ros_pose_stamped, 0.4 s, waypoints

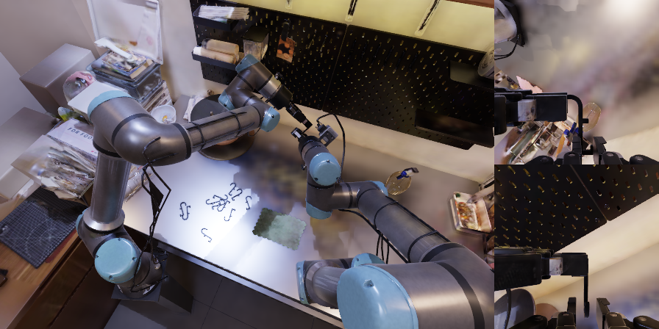R 452 -188 280, 83 5 -55, -33 -76 -56, 23. L 500 -206 295, -32 -76 -57, 84 5 -54, 15. Camera -192 -24 1038, 56 3 -83, 6 -100 0
right_pose: {position: {x: 0.4520, y: -0.1883, z: 0.2797}, orientation: {x: -0.831, y: 0.294, z: -0.434, w: 0.185}}
right_gripper: {position: 0.0227}
left_pose: {position: {x: 0.5002, y: -0.2064, z: 0.2953}, orientation: {x: 0.521, y: 0.716, z: -0.453, w: 0.106}}
left_gripper: {position: 0.0152}

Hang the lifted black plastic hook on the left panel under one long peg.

right_pose: {position: {x: 0.4630, y: -0.1876, z: 0.2726}, orientation: {x: -0.831, y: 0.294, z: -0.434, w: 0.185}}
right_gripper: {position: 0.0230}
left_pose: {position: {x: 0.5003, y: -0.2065, z: 0.2956}, orientation: {x: 0.521, y: 0.716, z: -0.453, w: 0.107}}
left_gripper: {position: 0.0002}
